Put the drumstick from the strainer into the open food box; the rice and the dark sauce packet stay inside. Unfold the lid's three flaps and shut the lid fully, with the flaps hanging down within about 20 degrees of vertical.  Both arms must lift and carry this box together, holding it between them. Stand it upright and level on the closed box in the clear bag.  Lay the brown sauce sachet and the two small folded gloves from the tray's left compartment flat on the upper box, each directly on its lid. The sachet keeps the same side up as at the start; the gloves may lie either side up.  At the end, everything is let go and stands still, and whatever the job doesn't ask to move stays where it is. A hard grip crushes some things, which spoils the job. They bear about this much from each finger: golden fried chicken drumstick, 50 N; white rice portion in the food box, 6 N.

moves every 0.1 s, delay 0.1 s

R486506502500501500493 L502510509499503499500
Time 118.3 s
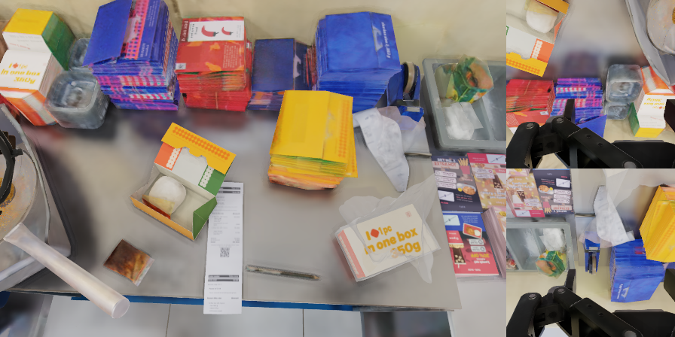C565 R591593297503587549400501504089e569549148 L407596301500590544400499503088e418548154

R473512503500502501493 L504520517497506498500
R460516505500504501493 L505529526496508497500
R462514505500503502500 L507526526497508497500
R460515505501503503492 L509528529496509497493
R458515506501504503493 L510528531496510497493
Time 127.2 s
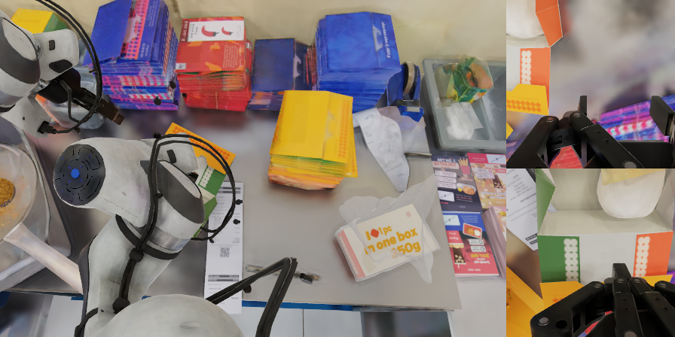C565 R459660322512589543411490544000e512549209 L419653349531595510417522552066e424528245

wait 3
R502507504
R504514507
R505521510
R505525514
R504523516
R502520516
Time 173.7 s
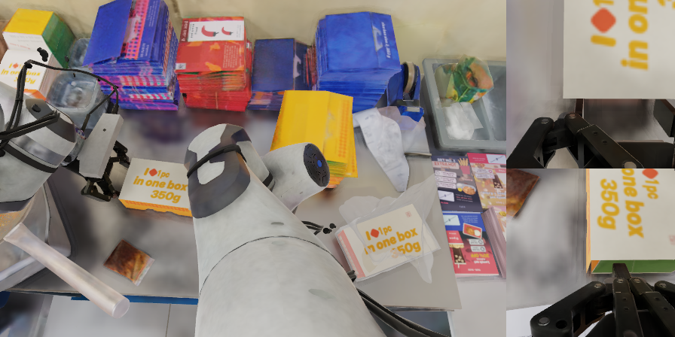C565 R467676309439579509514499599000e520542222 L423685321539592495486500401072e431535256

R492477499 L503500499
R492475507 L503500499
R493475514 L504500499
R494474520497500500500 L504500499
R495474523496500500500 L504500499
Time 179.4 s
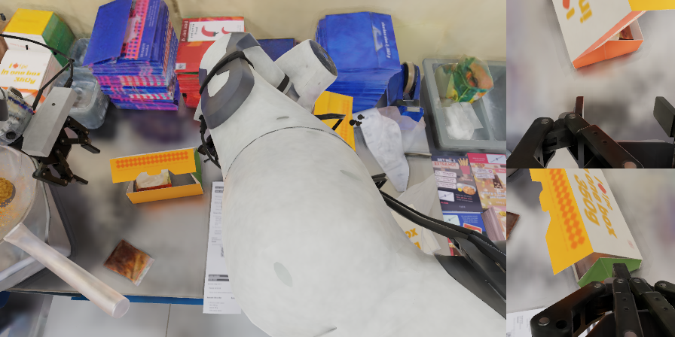C565 R469662333437577492514521597000e520548236 L408667324539592495484501401072e422528246

R516481490507487497500 L491486501513524507500
R509488483509481495500 L491486499514525507500
R505495479510478494500 L492486497515525506500
R504498480511477493500 L492487496515526506500
R505499482512477493500 L493487495514526507500
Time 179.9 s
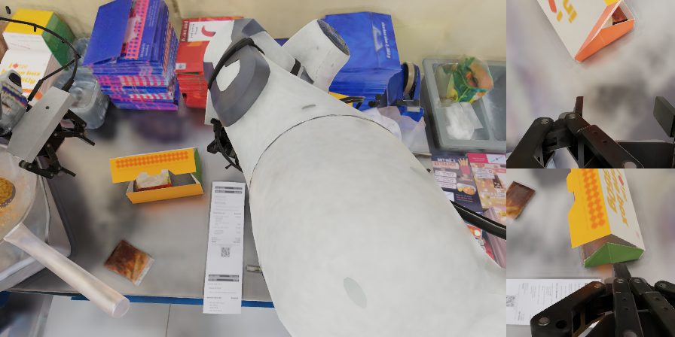C565 R474656330442581489499513599000e524543234 L404663326532595498462511408072e420527242

R507498483512477493500 L493487495514526507500
R507497484513477493500e498496481 L494487496514526507500
R507497484513477494500e499495479 L494488497515526506500
R506497484514477494500 L494488497515526506500
R504498484514477493500 L494488496515526507500
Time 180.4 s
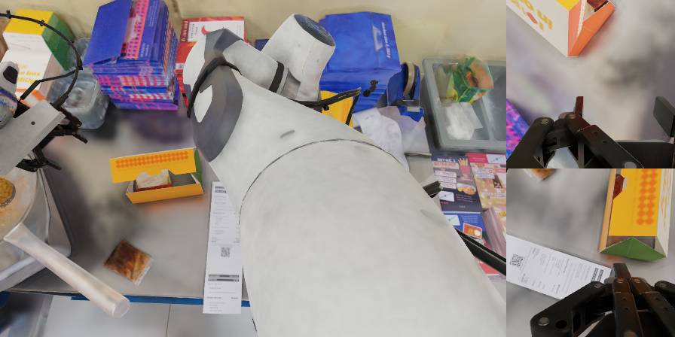C565 R477655321455588483466500594000e524541228 L400657328524597506433522429072e415524233

R502498485514478493500 L492487496514526507500
R499498486514478493500 L492487496514526507500
R497498487514477494500 L491486496514526507500
R494498488514477494514 L489486496514526507500
R492499489514477494512 L489486495515526507500
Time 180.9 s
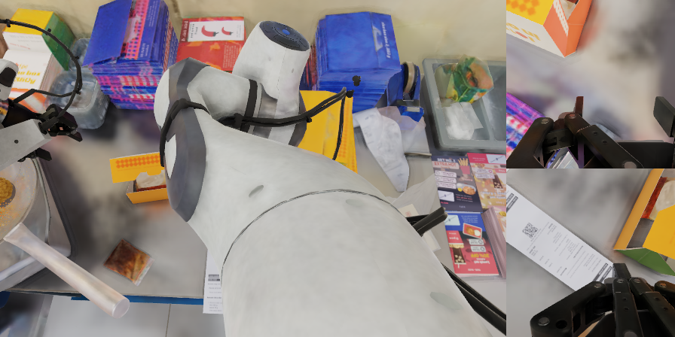C565 R477655315468594485439492579001e524539221 L398653329520597516414525456072e411523225

R488500489514477494520 L489486495515526507500
R486500489514477494508 L489487495515526507500
R483501489514477494519 L492490494511519505500
R481501490514477494510e490507475 L496494494507512503500
R480502490515477493518e488509474 L498497494504507502500
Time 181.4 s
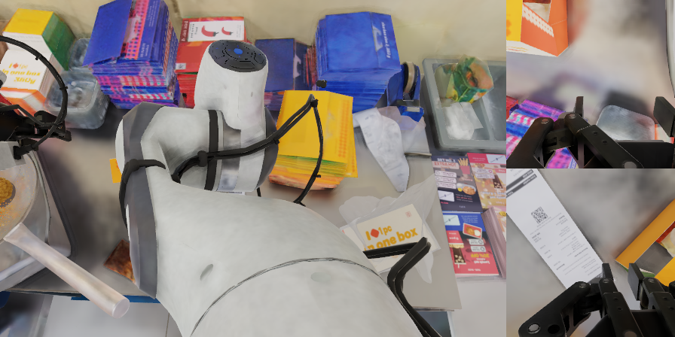C565 R472656308479597491418488555027e523538214 L394648330519595525404523484072e406523219

R480503491515477493509 L499500495502505502500
R479506494516477492518 L498501496502504502500
R478508496517477491510 L498501496502504502500
R476512501518477491520 L498500496502503501500
R474515505518477491511 L498500496
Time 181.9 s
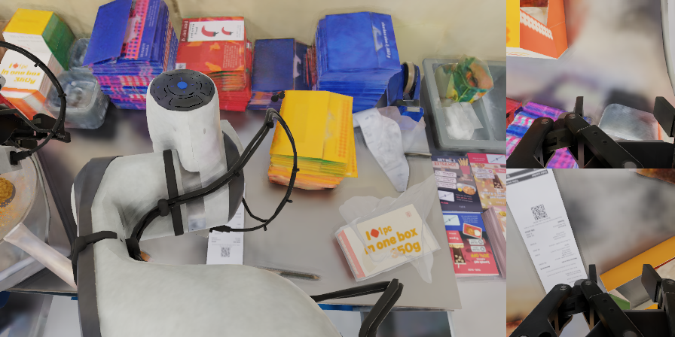C565 R464657301486599498404487526051e522539208 L395648330519595526403522488072e405523217

R471519512518477490523 L498499497
R468520518518477490513 L498499498
R462523524518477490526 L499499500
R458526529518477491514
R466519535514484492512
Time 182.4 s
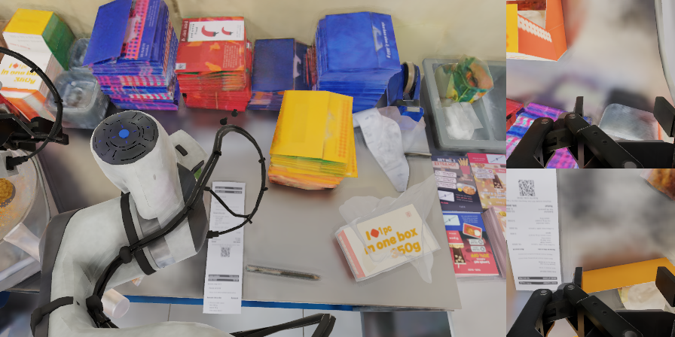C565 R454662300492599511400493495082e517544204 L394648329519594527403523490072e405523215

R476510540511491494500e466539503
R484501540507496496500
R487495537504498497500
R488491530500499497500
R488489526499500497500
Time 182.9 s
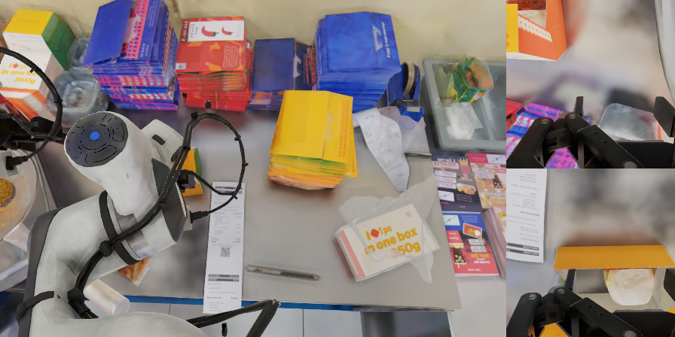C565 R449663309495598517401498484089e510551206 L394648329519594527403523490072e404523215

R488488526497500497500
R489488525496499496500
R490493521498499496500
R490494521498499496500
R490497520499499496500
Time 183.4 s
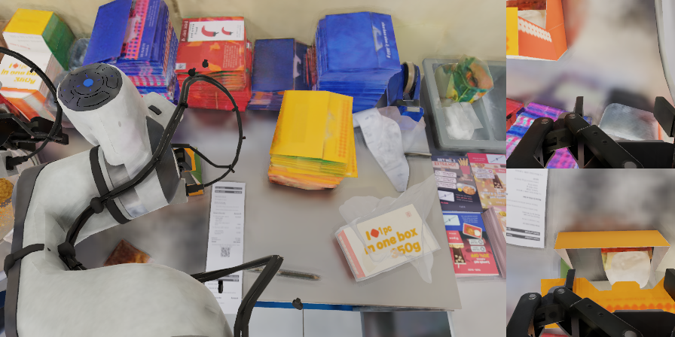C565 R448657315495599510401497485089e510551212 L394648329519594527403523490072e404523215

R489499518498499496500
R489502517500499496500
R490504516500499496500
R490505516500499496500
R490504516500499496500
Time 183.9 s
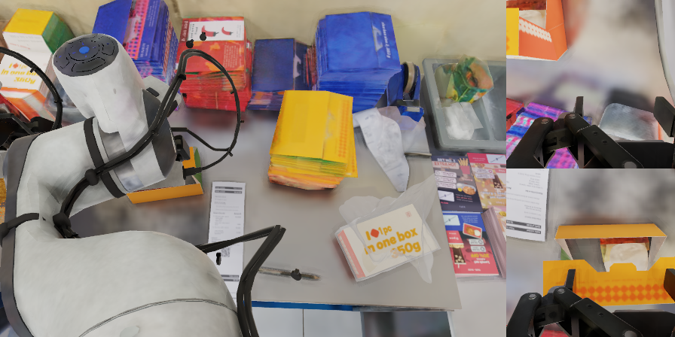C565 R447654318496600505401497485089e510552217 L394648329519594527403523490072e405523215

R490503518499499496500
R490503518499499496500
R491505515500499496500
R491507513502499496500
R492509510502499496500
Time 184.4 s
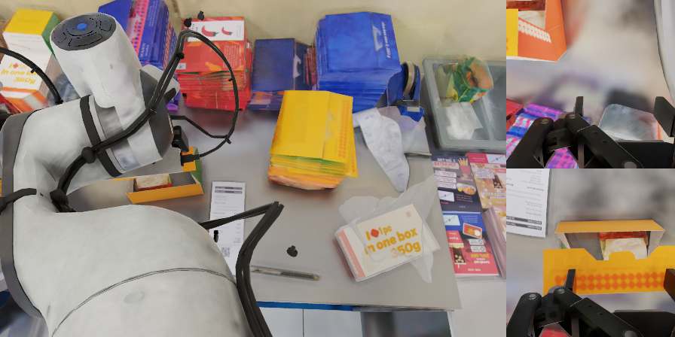C565 R447652320496600502401497485089e509553220 L394648329519594527403523490072e405523216

R492510508503499496500
R492510508502499497500
R492509508502499497500
R493508508502499497500
R494507507502499498500
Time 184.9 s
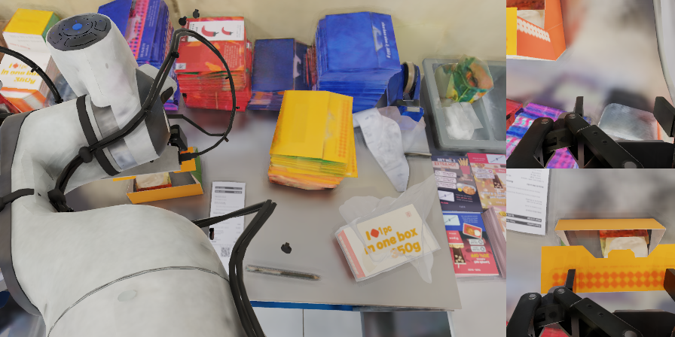C565 R446653321498600502401498484089e508555221 L394648329519594527403522490072e405523216

R495504505
R497501502
R498499500
R500498499
hold
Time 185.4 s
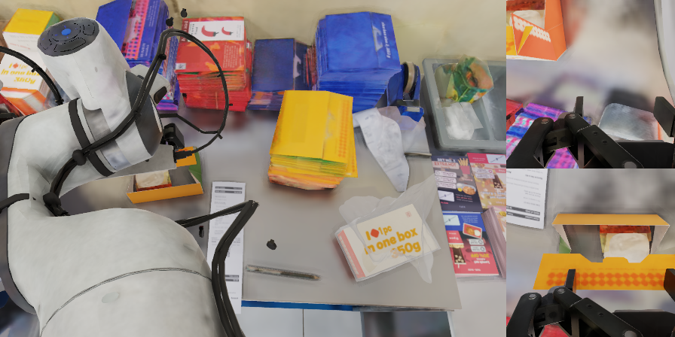C565 R445655323500600504401501483089e506558222 L394648329519594527403522490072e405523216

R500498499
R500498498
R500498498
R500498498
R500498498
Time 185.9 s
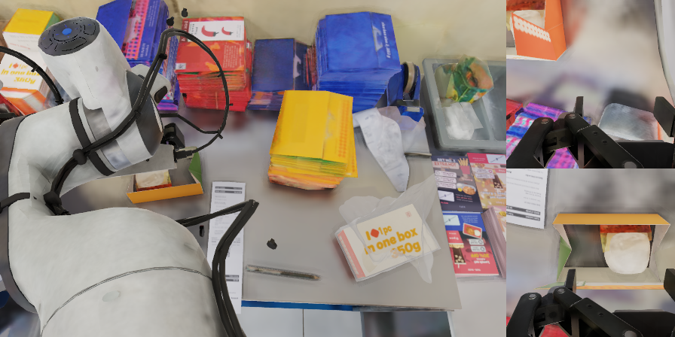C565 R445655323500600504401501483089e506558222 L394648329519594527403522490072e405523216

R500498498
R500498498
R499499498
R499499498
R499499497
R500499497
R500499497
R501500498
R500501498
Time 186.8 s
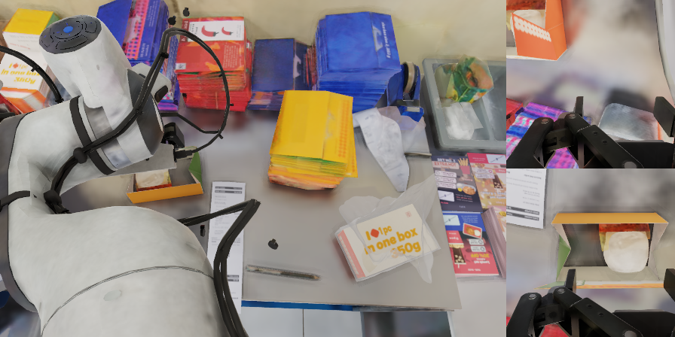C565 R445654323500600504401500484089e506558222 L394648329519594527403523490072e405523216

R500501498
hold
hold
hold
hold
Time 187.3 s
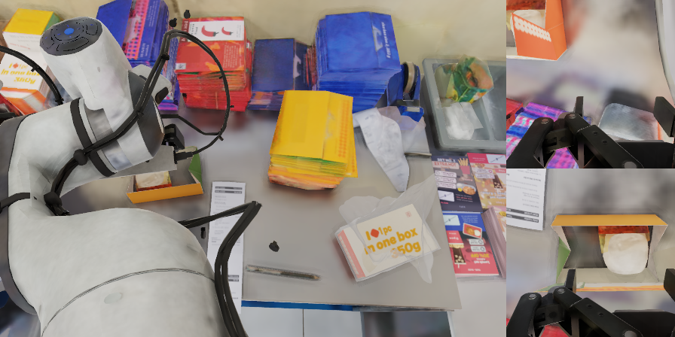C565 R445654322499600504401500484089e507557221 L394648329519594527403523490072e405523216

hold
R502487493
R503475486
R515475487498508501500 L504503498497492498500
R527479490495516502500 L507506497494485496500
R538488495493522502500 L510509496491479494500
R543493498492525502500 L510512496490477494500
R542495499491526503500 L508513496489475494500
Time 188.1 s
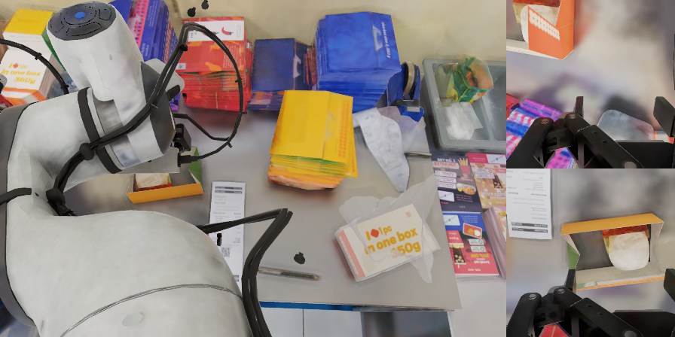C565 R451647321496600502400496498089e511551218 L397649328520595524407526475072e406523217

R539495497491527503500 L505513495489475494500
R537495496491527504500 L504512495489474494500
R535494496491527504500 L504512495489474494500
R533495496491527504500e510489495 L504511495490474494500
R531495497491527504500e509491496 L504512495490475494500
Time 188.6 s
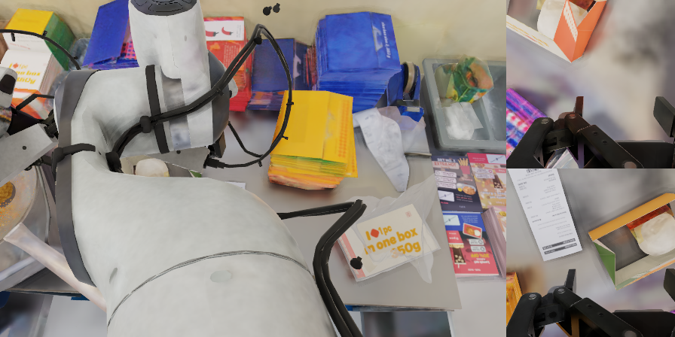C565 R466646322490599495406492532089e516546218 L402654326522596518423528443072e410523222

R527499499492527504500 L504512495490475494500
R522503501492526503500 L505512495489475493500
R515509503492526504495 L505512495489474493500
R510514506492526504495 L505511495489474494500
R505519510492527504493 L504512495489474494500
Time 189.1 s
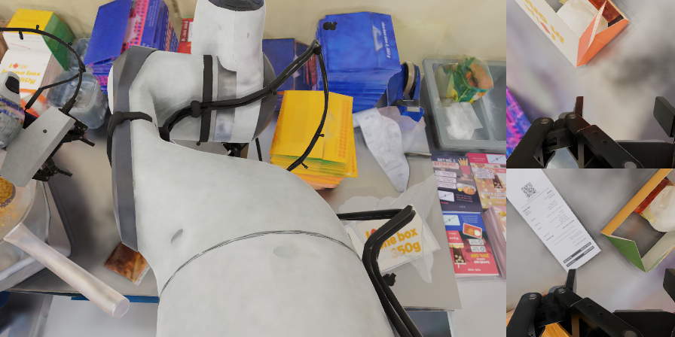C565 R475647322481598491423490563086e518544218 L406658325526596512448524418072e412523227

R502523515493527503500 L505512495490474494500
R500527519493527502494 L505513495490474493500
R499530521493527501500 L506515494489474494500
R498534523494527500494 L507517494489475494500
R498538524494526500500 L507518495489475494500
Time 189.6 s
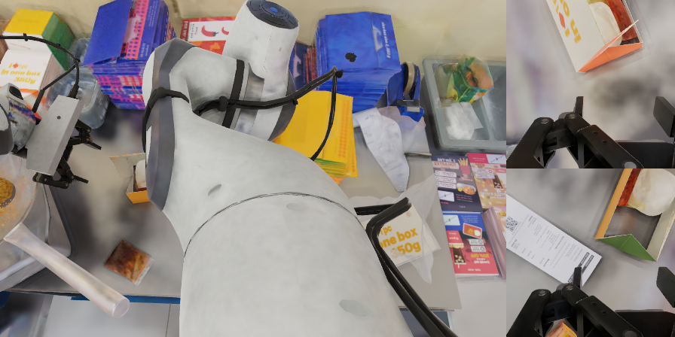C565 R476654324469594489449493586077e517545223 L411663323531595509480515403072e415524232

R497541522495524499495 L506520496489475493500
R496543519495522499500 L505521496489474494500
R495544516496517498500 L503523497491479495500
R493544513498511497500e473537509 L502523498493484497500
R491544511499507497500e473538508 L502526499495491499500
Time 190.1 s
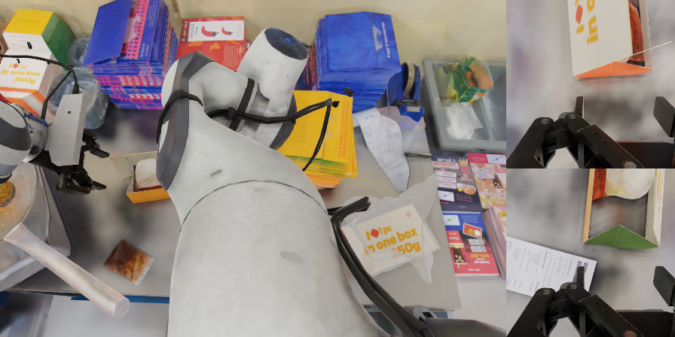C565 R475665328462592492475498597072e513551227 L415669322537593507510503401072e419526239

R490542511499505496500 L501527499497495500500
R490538511500504496500 L499526500498497501500
R490533512500503496500 L496525500
R491528512500502497500 L493522500
R492523512 L492519500
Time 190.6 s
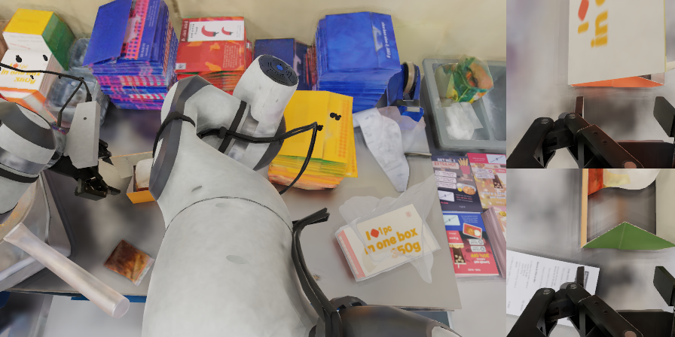C565 R472676327462592493481499598072e508557228 L419678321538592505517498402072e424529247

R493520512 L491515500
R493519512500501498500 L491513500
R493519511 L491512499502501502500
R493520511500501498500 L491512499502501502500
R494520510 L491512499502501502500
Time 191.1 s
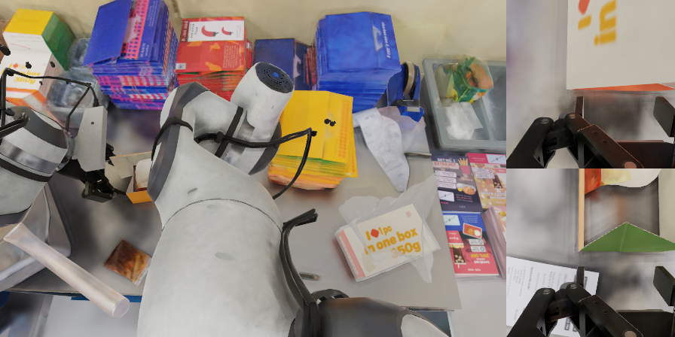C565 R471680328461592493483500598072e507560229 L421682322539592505517498402072e427531252

R495517511 L490509499502501502500
R495515511 L489507499502501503500
R495512511 L488504499502500503500
R495511511 L489503498502500502500
R496511511 L489502498
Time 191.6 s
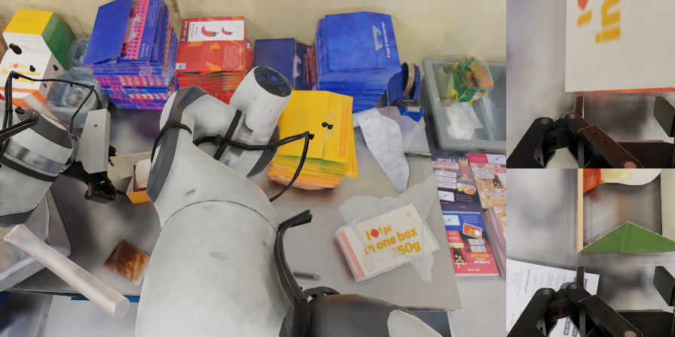C565 R471682328462592494483500599072e506561230 L421684322539592505517498401072e428533254

R496511510 L489502498
R496511509 L490502497
R497509506 L494502497
R498506503 L498501496
R499502500 L501501496
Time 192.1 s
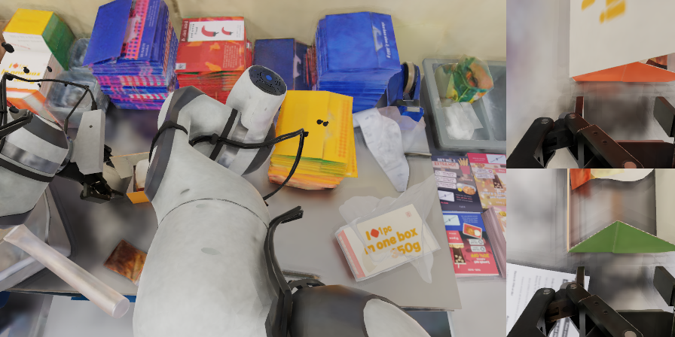C565 R470685331463593494483499599072e505564231 L418685322538592506517500401072e427533254

R499498499 L502500497
R500495498 L502500498
R501494498
R501495498
R501495498
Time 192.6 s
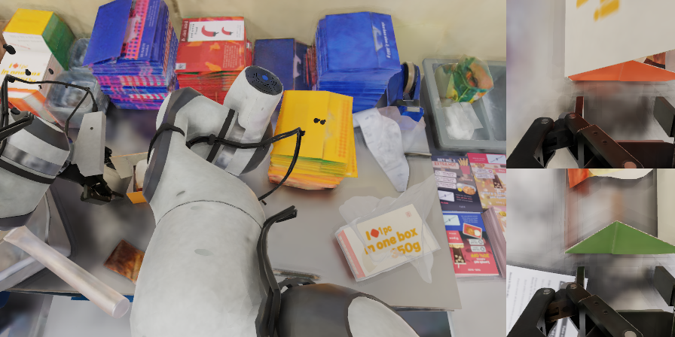C565 R470686331464593494483500599072e504566231 L418685322537593506517500401072e427533254

R500496497
R500497497
R500497497
R500497497
R500497497
R500498497
R501499497
R502500497
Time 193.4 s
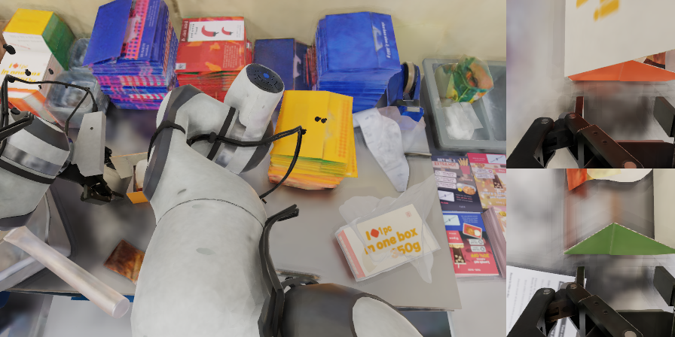C565 R469685331463593494483500599072e504565231 L418685322537593506517500401072e427533254

R502501497
R501501497
R500501498
hold
hold
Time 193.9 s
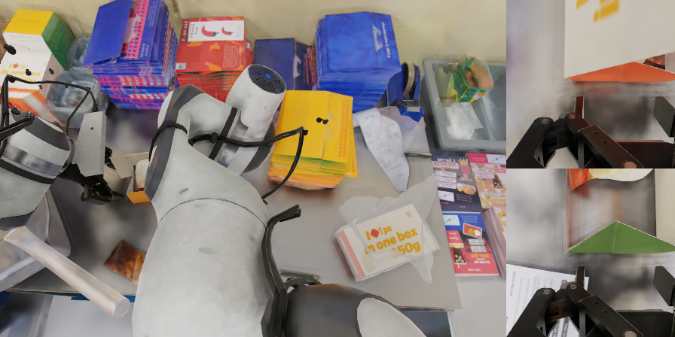C565 R470685331463593493484500599072e504565231 L418685322537593506517500401072e427533254

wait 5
R499501500 L501500500
R496502499500501499500 L503500500
R494503499 L505501501
R492504499 L507501501
R493503500 L508501501
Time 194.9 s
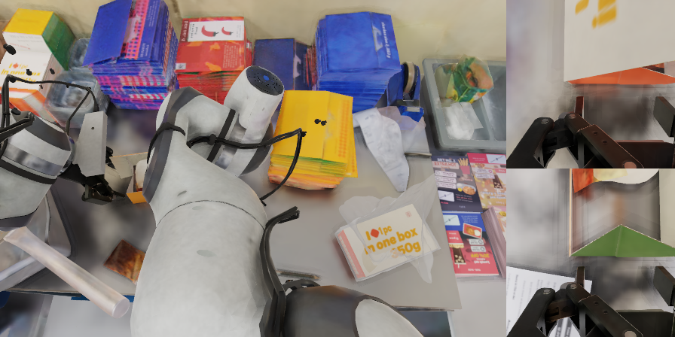C565 R469685329463593493483501599072e504565231 L419685322538592506517500401072e427532254

R495502502 L508502501500499501500
R496502504 L506501501
R497501505 L504501501
R496501505 L504501501
R495501504 L505500501
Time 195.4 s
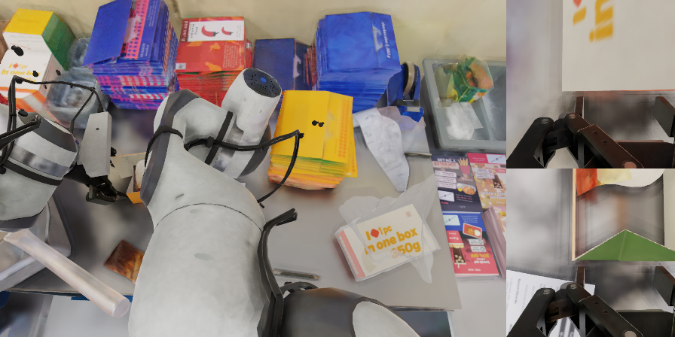C565 R468685329463593493483501599072e504565230 L421685322537593507516501401072e428532254

R494501503 L505500501
R494502502 L506500501
R495502502 L506500502
R495502502 L507501502
R494502501 L508501502
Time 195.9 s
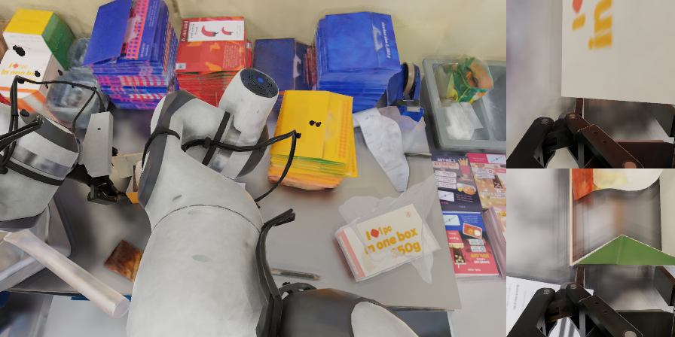C565 R467685329463593493484501599072e504565230 L421685322537593507516501401072e428532254

R492502501 L509501502
R483500497500499502500 L517498502498500498500
R474497492499498504500 L526496502498501495500
R465495489498498505500 L535495502498502493500
R457493485497498507500 L543494503497502492500
R456483486497498508500 L543484503498502492500
R455473486498498508500 L543474504498502492500
R457471479498501508500 L544472500498506492500
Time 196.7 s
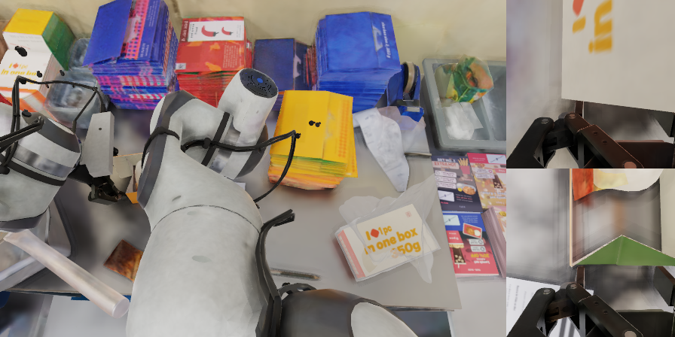C565 R467685329463593494484501599072e504565230 L422685322536593507516502401072e428532253

R458469473497504508500 L545472496498508492500
R459472469497505508500 L546476493497509491500
R460475466497506508500e505483474 L547482489496510491500
R460478467496506508500e505485476 L547485489496510491500
R460479469496506509500 L547487490495510491500
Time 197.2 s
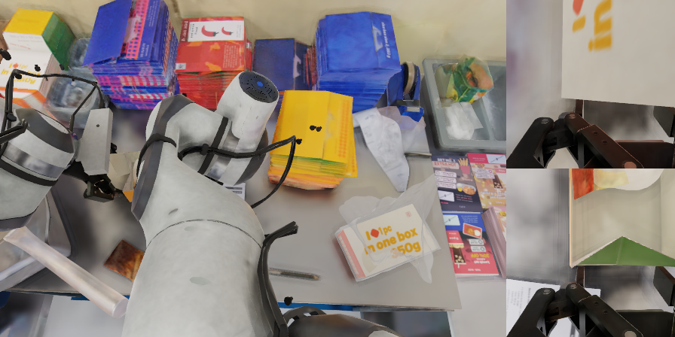C565 R467682326464593497489499599072e504562226 L422681322536593507511503401072e426530250

R459481471497506509500 L547488491496510491500
R459481473497506510500 L547488491496510491500
R458480473497506510500 L547488490496510490500
R458480475497505510500 L547488490495509490500
R457479479497503510500 L546487492495507491500
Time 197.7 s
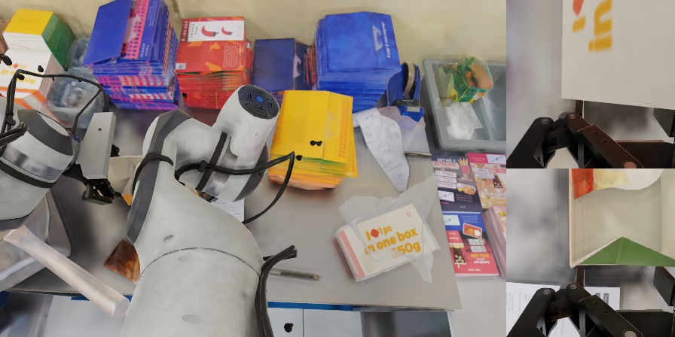C565 R468682322465593499496499600072e504560221 L422681320536593504505503400072e426530249

R456479483497502511500 L545487493495506491500
R456479485497501511500 L544487494495505491500
R455479486497500511500 L544487494495504491500
R455479487497500510500 L544487494495504491500
R455479487497500510500 L544487494495504491500
R455479487497500510500 L544488494495504491500
R455479487497500510500 L544488494495504491500
R455494487497500511500 L545502495495504491500
R454508487497500511500 L545517495496504490500
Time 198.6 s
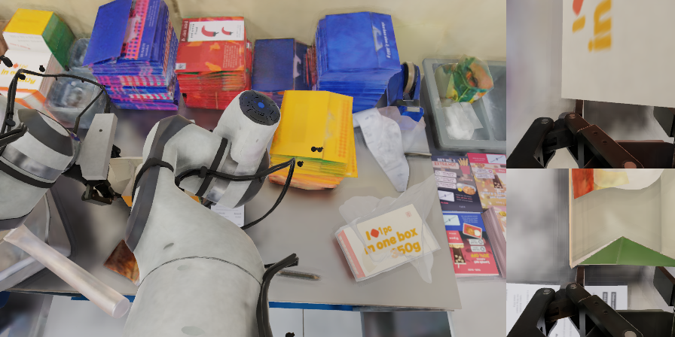C565 R468682320464593500499500600072e505559219 L423681320536593503502503400072e426530249

R454508488497500510500 L545517495495504490500
R454504490498499510500 L545515496495503491500
R454479494499498509500 L544491499495503492500
R455460494499498508500 L544468500495503492500
R455460494499498508500 L544467499495503491500
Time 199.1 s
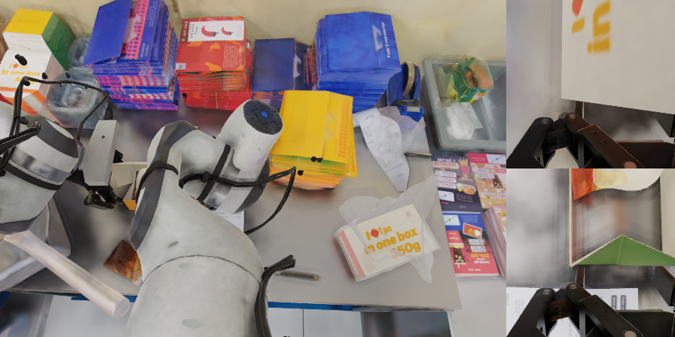C565 R468685318463593499500501600073e504560220 L423685319536593502501502400072e427531252

R456462492498498508500 L544470498496503491500
R456485489497498508500 L545493494495503490500
R456506485496498508500 L547515491494502490500
R456512485496498508500 L547522490494503490500
R456508488496498508500 L546519494494503490500
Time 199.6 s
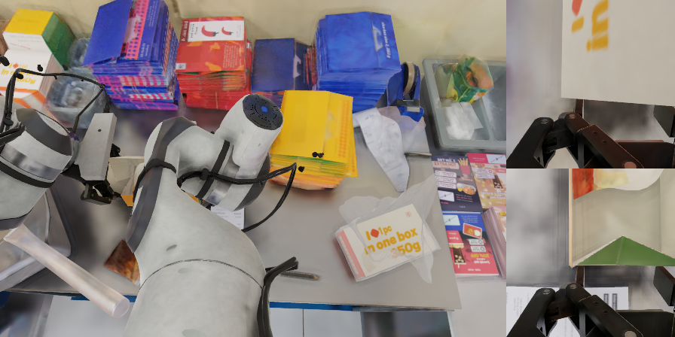C565 R468683319463593501500499600073e505559219 L422682319537593504501504400072e426530249

R454500492498498509500 L545511498495503491500
R454477496499498509500e499501493 L544486501495503492500
R455459495499498509500e504491489 L543467500496503492500
R455460495499498509500 L543467500496503492500
R455464493498498508500 L544470498496503491500
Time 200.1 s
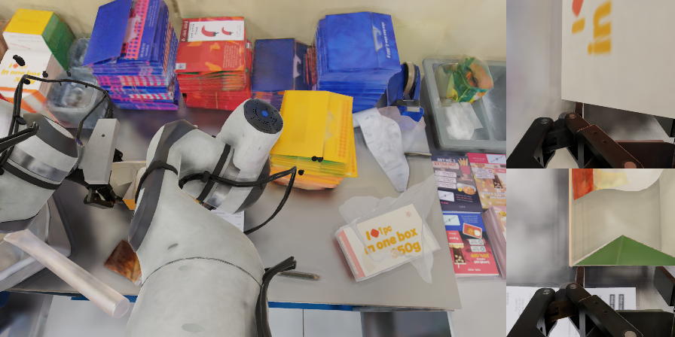C565 R468683319463593500500499600073e505560219 L423683319536593503501503400072e427531252

R455488489497498508500 L545494494495503490500
R456510485495498508500 L546516491494503490500
R456515485495498508500 L546522491493503490500
R455511488496499508500 L546518494494503491500
R455503493498498508500 L546511499495503491500
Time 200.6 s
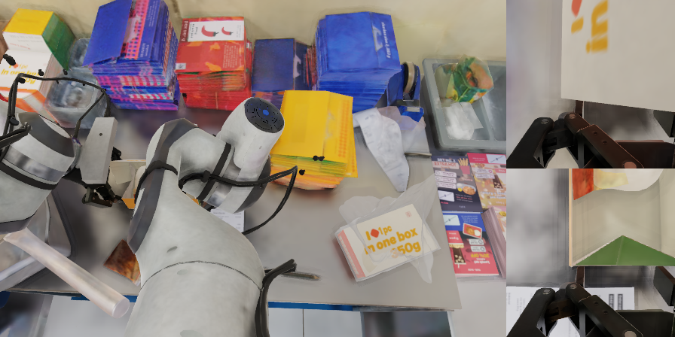C565 R468684318462593500500500600073e504560219 L423684318537593503501503400072e426530250

R454478497499498508500 L544486502496502491500
R455459497499498508500 L543466501496502491500
R455459497499498508500 L543466501496502491500
R455463494498498508500 L543469499496502491500
R455483490497498508500 L544490495495502490500
